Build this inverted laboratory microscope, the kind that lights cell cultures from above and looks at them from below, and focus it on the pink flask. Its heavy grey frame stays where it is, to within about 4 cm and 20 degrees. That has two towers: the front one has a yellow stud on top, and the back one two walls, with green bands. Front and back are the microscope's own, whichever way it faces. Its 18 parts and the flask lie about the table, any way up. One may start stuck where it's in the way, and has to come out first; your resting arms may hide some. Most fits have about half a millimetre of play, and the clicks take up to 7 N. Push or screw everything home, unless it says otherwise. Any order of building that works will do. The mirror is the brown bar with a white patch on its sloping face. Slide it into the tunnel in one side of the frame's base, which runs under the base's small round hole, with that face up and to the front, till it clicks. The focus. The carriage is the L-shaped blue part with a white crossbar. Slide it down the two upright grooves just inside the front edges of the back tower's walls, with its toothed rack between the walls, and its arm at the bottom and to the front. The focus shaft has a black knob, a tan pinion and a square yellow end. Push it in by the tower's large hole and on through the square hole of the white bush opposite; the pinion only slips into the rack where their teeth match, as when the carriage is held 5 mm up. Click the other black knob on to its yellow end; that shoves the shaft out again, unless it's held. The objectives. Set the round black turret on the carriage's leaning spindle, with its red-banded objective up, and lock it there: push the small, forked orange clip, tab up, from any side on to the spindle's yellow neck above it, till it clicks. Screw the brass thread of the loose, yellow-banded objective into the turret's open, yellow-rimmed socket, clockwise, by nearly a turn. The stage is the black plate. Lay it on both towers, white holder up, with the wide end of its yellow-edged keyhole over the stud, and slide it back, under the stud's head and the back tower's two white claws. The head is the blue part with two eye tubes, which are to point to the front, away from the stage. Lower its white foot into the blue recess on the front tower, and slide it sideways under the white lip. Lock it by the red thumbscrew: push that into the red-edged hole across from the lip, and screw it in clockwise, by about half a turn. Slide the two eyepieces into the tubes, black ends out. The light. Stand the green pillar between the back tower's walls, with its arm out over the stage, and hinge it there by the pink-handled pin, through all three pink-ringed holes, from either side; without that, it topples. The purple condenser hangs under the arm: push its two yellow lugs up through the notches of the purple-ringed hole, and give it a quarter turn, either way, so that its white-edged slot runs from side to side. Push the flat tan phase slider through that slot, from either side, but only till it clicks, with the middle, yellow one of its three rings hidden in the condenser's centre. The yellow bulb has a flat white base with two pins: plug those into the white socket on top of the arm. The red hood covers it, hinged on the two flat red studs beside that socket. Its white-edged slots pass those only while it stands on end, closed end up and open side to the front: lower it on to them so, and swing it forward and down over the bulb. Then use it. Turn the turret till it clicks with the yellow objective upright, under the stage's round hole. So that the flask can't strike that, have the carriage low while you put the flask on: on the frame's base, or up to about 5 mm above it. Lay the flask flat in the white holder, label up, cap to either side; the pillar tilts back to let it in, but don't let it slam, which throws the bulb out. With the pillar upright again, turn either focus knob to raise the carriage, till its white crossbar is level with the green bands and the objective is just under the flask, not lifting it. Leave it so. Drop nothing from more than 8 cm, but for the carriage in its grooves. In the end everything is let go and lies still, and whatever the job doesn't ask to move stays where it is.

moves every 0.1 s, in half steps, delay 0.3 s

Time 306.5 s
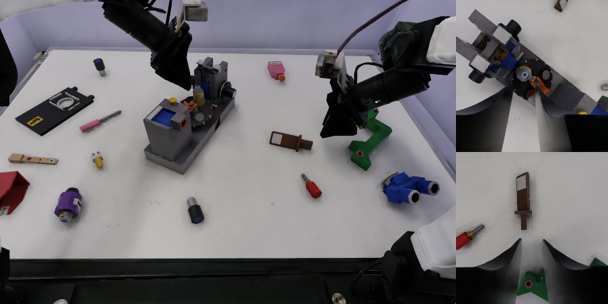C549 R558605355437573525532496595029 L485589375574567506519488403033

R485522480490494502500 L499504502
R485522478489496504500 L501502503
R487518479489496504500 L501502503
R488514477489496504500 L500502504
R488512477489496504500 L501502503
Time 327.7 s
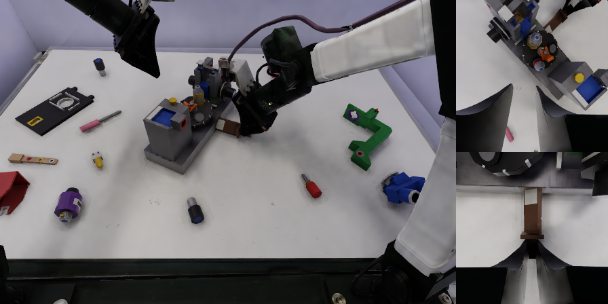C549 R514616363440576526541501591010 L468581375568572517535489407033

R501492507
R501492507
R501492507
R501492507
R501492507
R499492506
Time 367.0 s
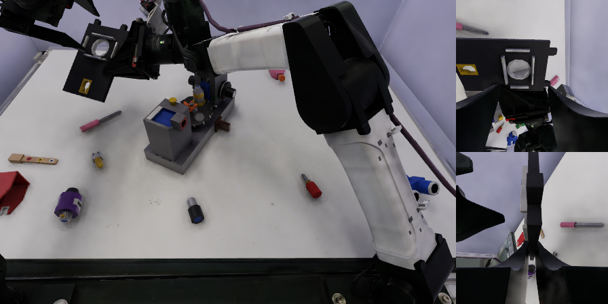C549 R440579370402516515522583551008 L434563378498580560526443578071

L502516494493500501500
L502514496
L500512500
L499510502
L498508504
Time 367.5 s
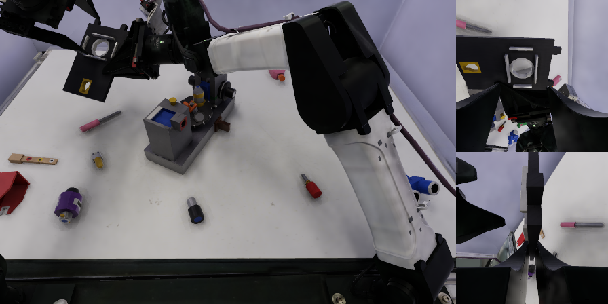C549 R440579370402516515522583551008 L434564377498581558527444579071

L498508504
L498506504
L498504504
hold
hold
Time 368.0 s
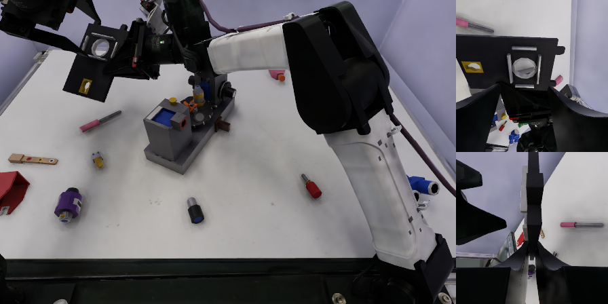C549 R440579370402516515522583551008 L434565377498582557527446580071

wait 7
R527488503495500502493
R554476506489500506493
R578464505483500510493 L516498489499502497500
R595430508483502514493 L534498477497506497500
R598390514489504521493 L547498468496510494500
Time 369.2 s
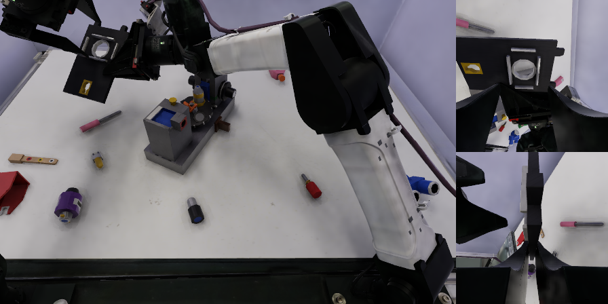C549 R441583369402518513522584549008 L434566377498582557527446580071

R596370504493502525493 L561498450492514492500
R591376491493500527493 L565498434489514491500
R589396480490498524493 L570498423487516490500
R590422473484500521493 L573500412485518489500
R593434472481500520493 L571506406483518488500
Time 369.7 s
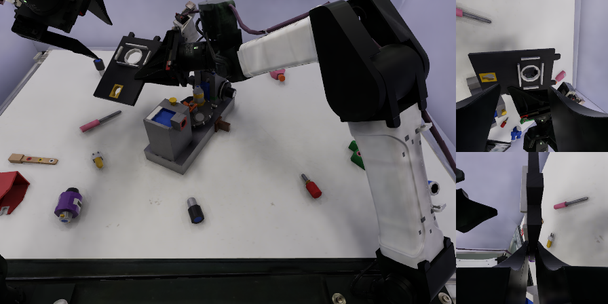C549 R457581371402517513521591536008 L441566375501583556530447579071

R591440470481502518493 L565514404481518489500
R579446469481502518493 L561516400479518489500
R566454468483504519493 L559516399478518490500
R553460468484506517493 L552514400478516490500
R533474475487508516493 L549514401477516492500
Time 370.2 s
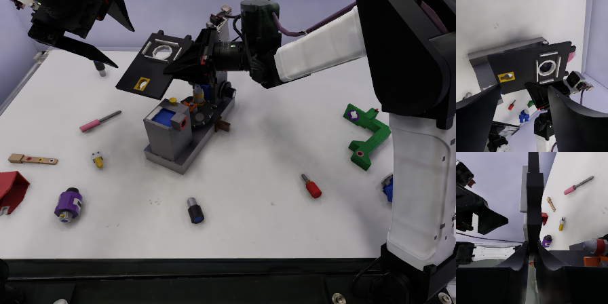C549 R474577366401511513513597522008 L455564364511585551536449578071

R517480486489508515493 L541514405477514492500
R507474494494508513493 L528516420481512494500
R514472502500508511493 L520518428480510496500
R522478505501508507493 L515518435482508497500
R523480508502508505493 L510518446484506497500
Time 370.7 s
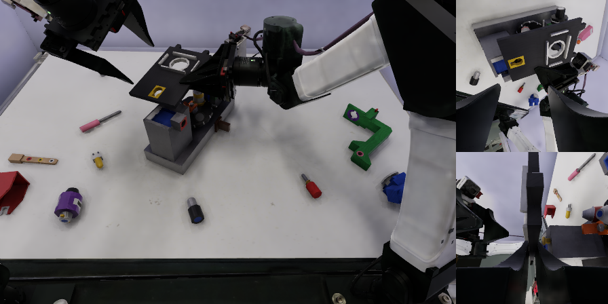C549 R482578360401506515507599510008 L466563349519588543543453577071

R525484508500506504493 L505516454486504496500
R525486508502506505493 L498514464488502497500
R524488504503504503493 L496514470490502498500
R519492502 L497516471490502498500
R517494501 L497516472490502498500
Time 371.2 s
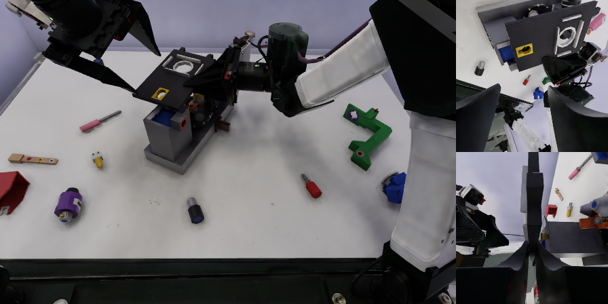C549 R484579359401504516506599509008 L469563345521590539544455578071

R514496502 L498512475492502499500
R514494504 L498506484
R513496506 L499502493
R513498506
R510498507
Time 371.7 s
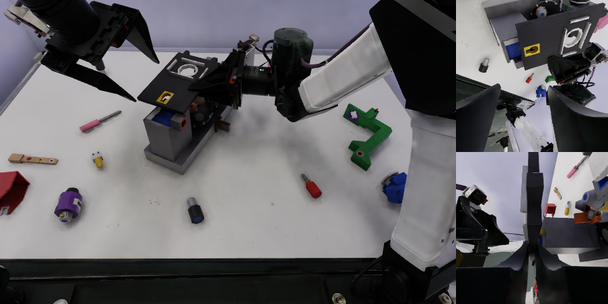C549 R486581358401504516505599509008 L468565342522591536544458579071

R510498507
R509496508
R509496510
R509498510
R509498510
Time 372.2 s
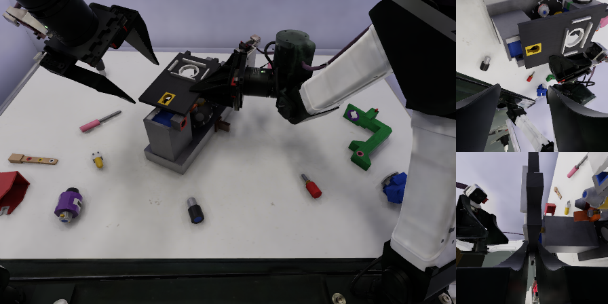C549 R486581358401503516505599511008 L468565341523591535544458579071

R507498509
R504498506
hold
hold
hold
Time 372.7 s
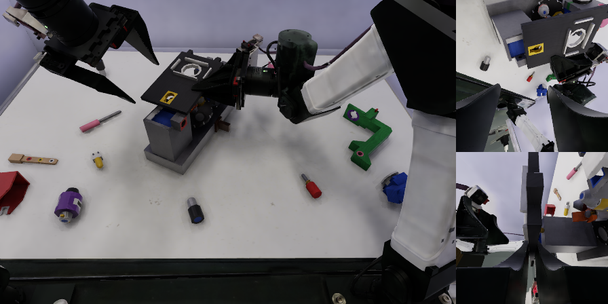C549 R487581359402503517505599510008 L468565341523591535544458579071

R501500503
R503504503
R504506502499502502493
R506508502
R505512504
R505518504
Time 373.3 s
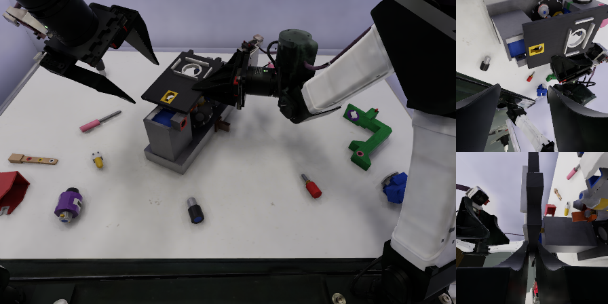C549 R488581359402503517504599510008 L468565341523591535544458579071

R504520506
R504520506
R504518506
R505518509
R502518505
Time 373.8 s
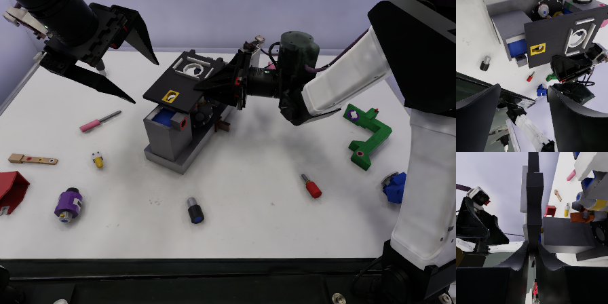C549 R488582360402502518503599510008 L468565341523591535544458579071

R501518503497500501493
R501518503
R501518503
R501518503
R501518503
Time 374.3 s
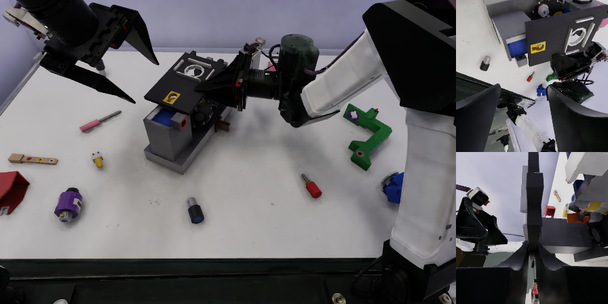C549 R488582360402501518502599510008 L468565341523591535544458579071

R502516501
R502516501
R502516501
R502516501
R502516501
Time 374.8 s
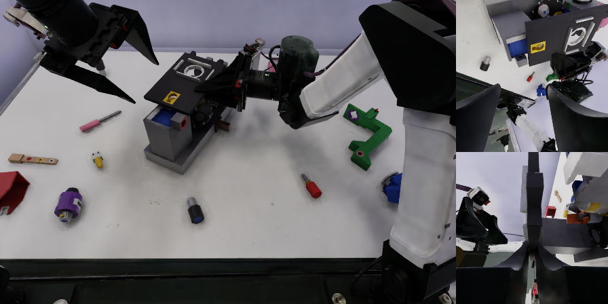C549 R488582360402500518502599511008 L468565341523591535544458579071

R502514501
R502506501
R502494501
R502494501
R502494501
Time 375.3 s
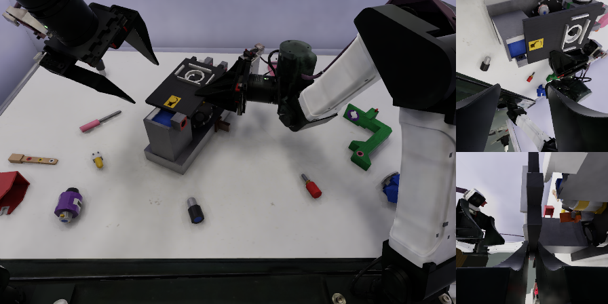C549 R488585360402501518503600508008 L468565341522591535544458579071

R500494500
R500496500
R502496501
R502496501
R500496500
R500496500500500500493
hold
R500498500498500499493
R500500500496500500493
R499500502
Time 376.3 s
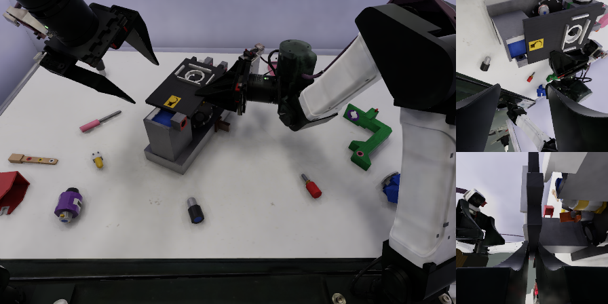C549 R488585360402502518503600507008 L468565341522591535544458579071

R497500501494500499493
R499502502493500501493
R499502502492500503493
R499504502492500503493
R499504502489500504493
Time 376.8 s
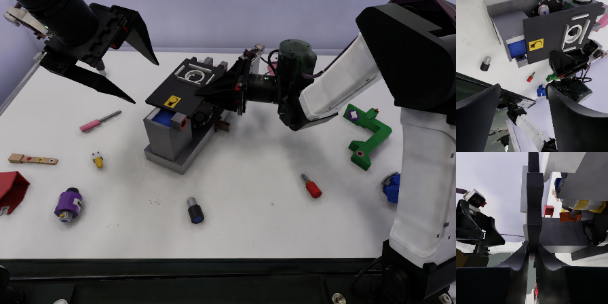C549 R488585360402502518503600507008 L468565341522591535544458579071

R499506502491500505493
R499506502491500507493
R499508502491498507493
R499508502490498509493
R500506500492498508493
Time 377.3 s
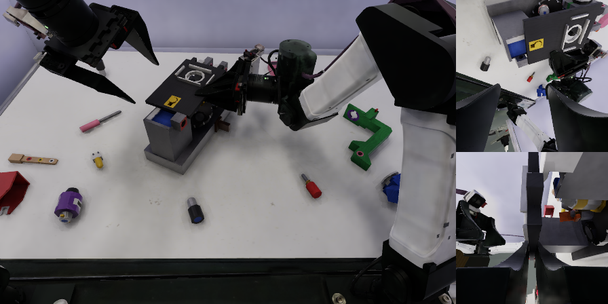C549 R488585360402502518503600505008 L468565341522591535544458579071

R498506499495498507493
R498504499498500506493
hold
hold
hold
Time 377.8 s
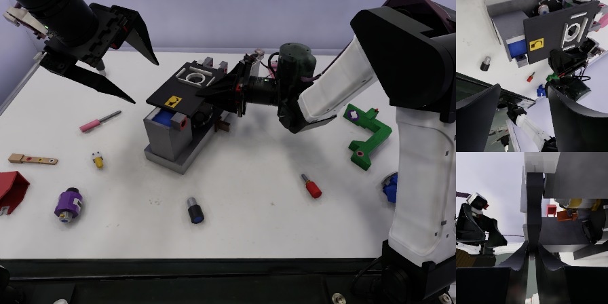C549 R489586361402501518501600500008 L468565341522591535544458579071

hold
hold
hold
hold
hold
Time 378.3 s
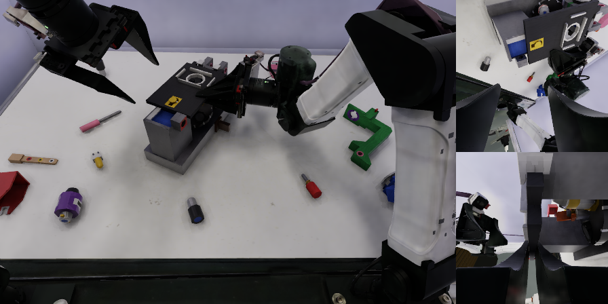C549 R489586361402499518499600500008 L468565341522591535544458579071

hold
R498500499
R499500502
R500500504
R501500507
R502500510
R504500511
R504500515
R506500516
R507498518
R508500523
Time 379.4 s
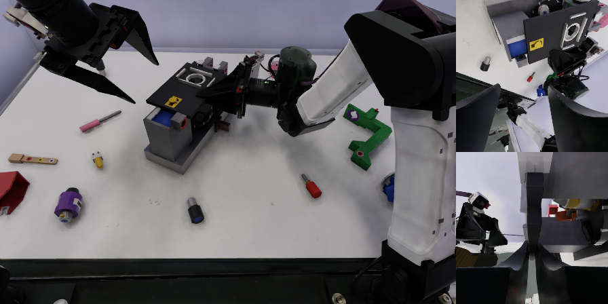C549 R489586360402499518499600501008 L468565341522591535544458579071

R509500525
R510500528
R510500526
R511500524
R511500524
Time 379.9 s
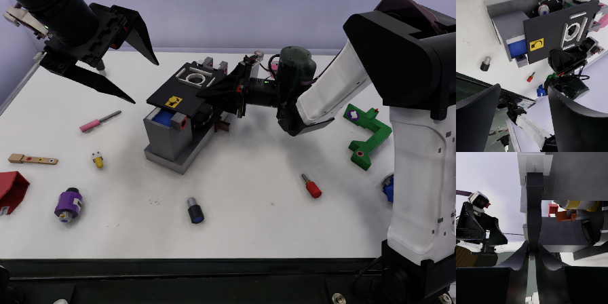C549 R489586361401498516499600501008 L468565341522591535544458579071

R510498526
R510500526
R510500526
R509500524
R510500522499506497493
R509500524499508497493
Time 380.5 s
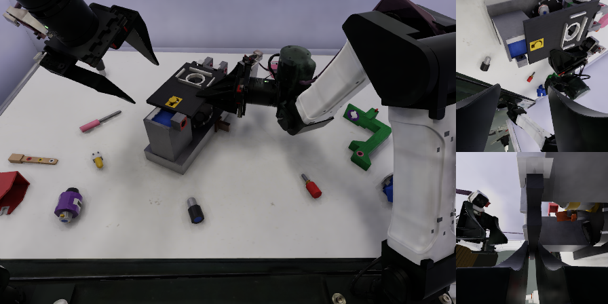C549 R489586361401498515498600501008 L468565341522591535544458579071

R509500524499508497493
R509500524499508497493
R509500524499508497493
R509500524498508499493
R509500524498508499493
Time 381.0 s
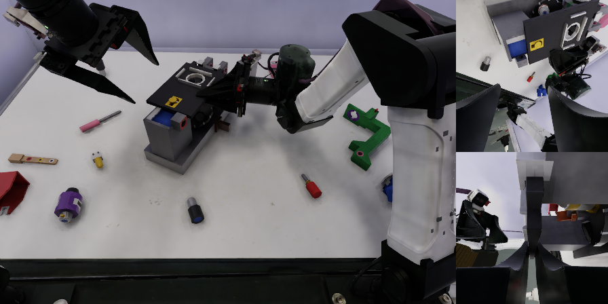C549 R489586361401499513499600500008 L468565341522591535544458579071

R509500524500510500493
R507500518500510500493
R503500512500512500493
R503500508500512500493
R499500502500514500493
R497500497500514500493
R498500499498514499493
R498500499499512497493
R498500499499510497493
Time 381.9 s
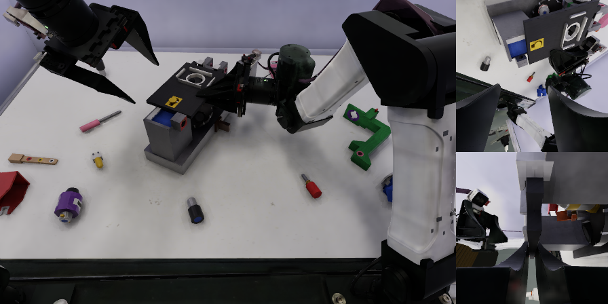C549 R489586361401498514499600501008 L468565341522591535544458579071

R498500504499510497493
R501500507499510497493
R503500512499510497493
R504500515499510497493
R507500518499510497493
R509498524499510497493
R508498523499510497493
R508498523499510497493
R508498521499510497493
R508498521499510497493
R508498521499510497493
R508498521499510497493
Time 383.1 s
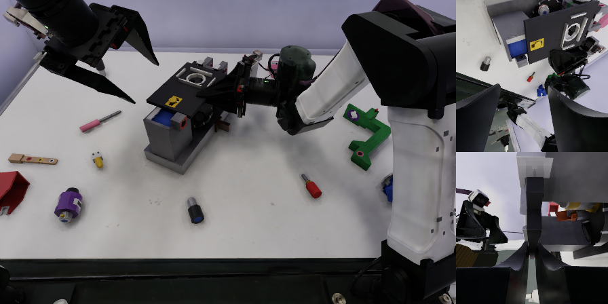C549 R489586361401498515498600501008 L468565341522591535544458579071

R508500521499510497493
R508498521499510497493
R504490517503508499493
R498480510506506501493
R500480511506506501493
R500482511506506501493
R502482516506508501493
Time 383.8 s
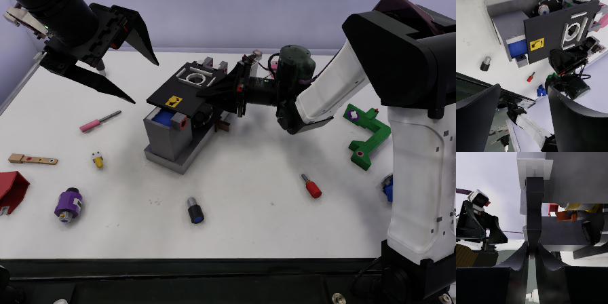C549 R489586361401498514499600501008 L468565341522591535544458579071

R503482523506510501493
R505482524506510501493
R507484525506510502493
R507484525506510502493
R508484527506510502493
R509484530506510502493
R509484530506510502493
R509484530506510502493
R509484530506510502493
R509484530506510502493
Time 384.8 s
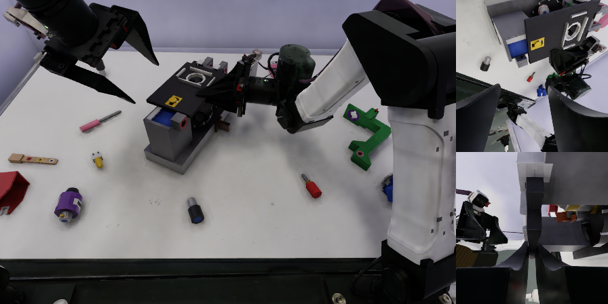C549 R489586361401499514499600500008 L468565341522591535544458579071

R509484530506512502493
R509484530506512502493
R509484530506512502493
R509484530506512502493
R506488522504512502493
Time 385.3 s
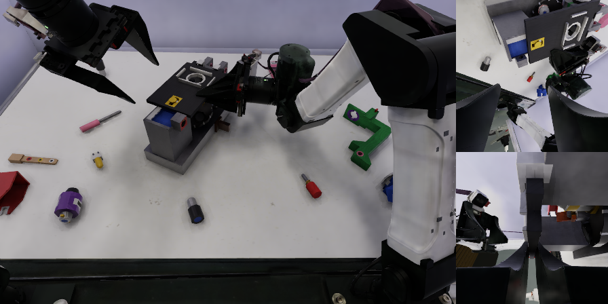C549 R489586361401499514499600500008 L468565341522591535544458579071

R501492518502512501493
R498494514502512501493
R497494512500512500493
R497494512500512500493
R499494513500512500493
R500494515500512500493
R501494518500514500493
R502494520500514500493
R504494521500514500493
R505494524500514500493
R507494525500514500493
R507494525500514500493
R508494527500514500493
R508494527500514500493
R509494525500514500493
R509494525500514500493
R509494525500514500493
R509494525500514500493
R508494527500514500493
R509494525500514500493
R509494525500514500493
R505496518500512500514
R502496510502510501509
R501496503502508501507
R490496483
R482496471504496500500
R480496465504496500500
R484494471506494501500
R488492477506494501500
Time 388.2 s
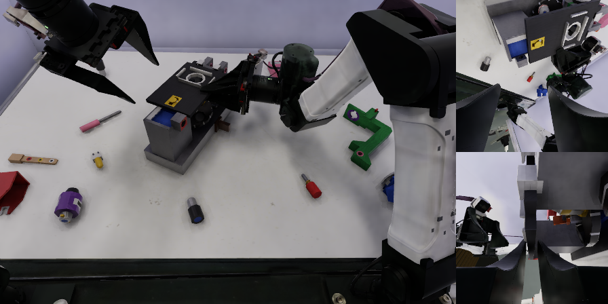C549 R491587364402500519499600499016 L468565341522591535544458579071

R488492477506494501500
R487492475506494501500
R485492474506494501500
R485492474506492501500
R485492474506494501500
R485492474506494501500
R488492477506494501500
R488492477504494500500
R489492480504494502500
R493492486
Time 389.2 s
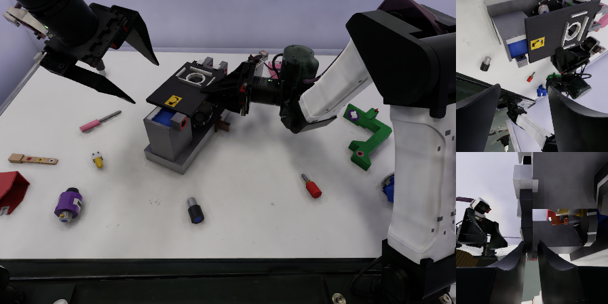C549 R491587364402500520500600500016 L468565341522591535544458579071

R499492493
R503492499
R504492500
R504492500
R504494502
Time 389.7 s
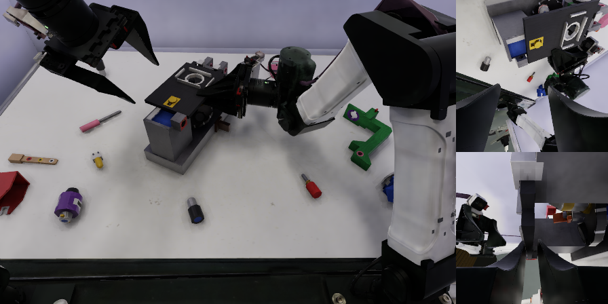C549 R489587361402500518500600501016 L468565341522591535544458579071

R503494503
R503494503
R500494504
R500496504
R500496504
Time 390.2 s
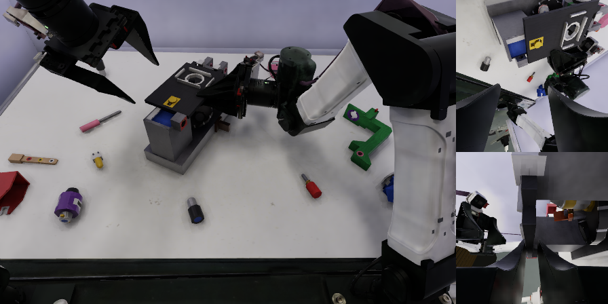C549 R489587361401499517500600501016 L468565341522591535544458579071

R500496504
hold
hold
hold
hold
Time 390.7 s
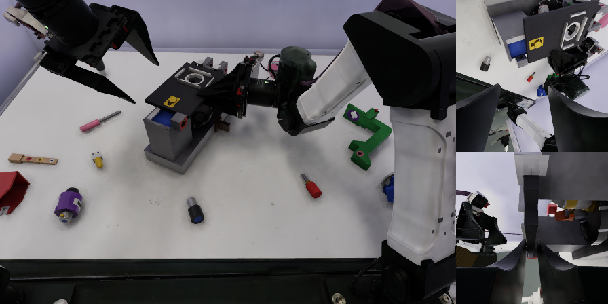C549 R489587361401499517499600501016 L468565341522591535544458579071

hold
L505518509494496504460
L511536516486490507460
L514554523481486509460
L515560526480482511466
L513542521485484509470
L510526517492486508487
L507512514496488505500
